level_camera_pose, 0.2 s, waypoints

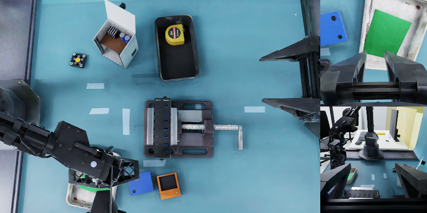R 184 484 155, -100 -3 0, 0 -3 100, 70. L -157 719 -14, -16 98 -9, -98 -17 -5, 27. Camera 806, -3 98 22, 100 3 0
R546621289400497500500497600070 L461680246484598491402483495027

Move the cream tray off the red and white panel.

L463679242501600501401500515028
